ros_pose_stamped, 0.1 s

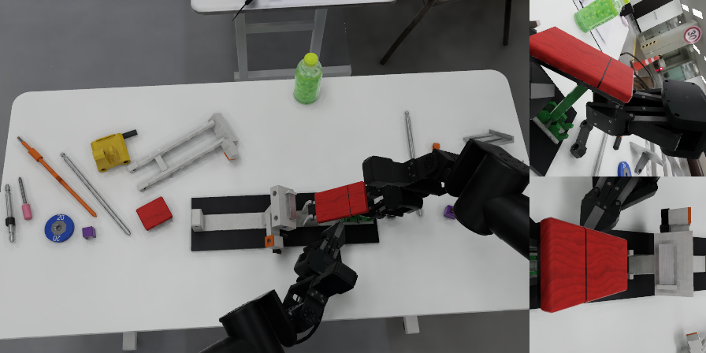R 478 -204 95, 1 51 -86, 100 -2 -1, 24. L 437 -140 69, 85 -47 -24, -53 -78 -34, 0. Camera 154 25 1107, 37 -2 -93, -6 -100 0
right_pose: {position: {x: 0.4784, y: -0.2035, z: 0.0946}, orientation: {x: -0.690, y: -0.674, z: -0.186, w: 0.186}}
right_gripper: {position: 0.0243}
left_pose: {position: {x: 0.4374, y: -0.1398, z: 0.0693}, orientation: {x: 0.714, y: -0.331, z: 0.615, w: 0.047}}
left_gripper: {position: 0.0000}

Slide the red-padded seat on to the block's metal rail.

right_pose: {position: {x: 0.4800, y: -0.2160, z: 0.1172}, orientation: {x: -0.690, y: -0.674, z: -0.189, w: 0.184}}
right_gripper: {position: 0.0249}
left_pose: {position: {x: 0.4061, y: -0.1179, z: 0.0832}, orientation: {x: 0.730, y: -0.315, z: 0.605, w: 0.042}}
